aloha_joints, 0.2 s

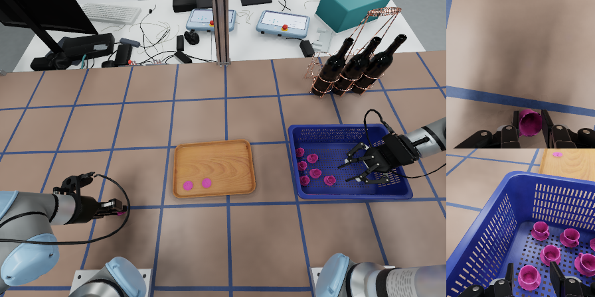R joints 49 -76 117 -90 -66 -157, 393 -394 84, -21 71 -67, 96 27 -1, 43. L joints -47 -75 -152 -49 74 29, 301 376 34, 8 -29 -95, 25 -92 30, 28. Camera 225 -13 697, 41 3 -91, -2 -100 -5
[-0.814, -1.317, -2.658, -0.862, 1.292, 0.499, 0.32, 0.849, -1.323, 2.041, -1.569, -1.147, -2.748, 0.49]

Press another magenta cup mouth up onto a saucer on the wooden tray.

[-0.812, -1.255, -2.631, -0.948, 1.293, 0.502, 0.22, 0.840, -1.344, 2.009, -1.517, -1.153, -2.755, 0.50]
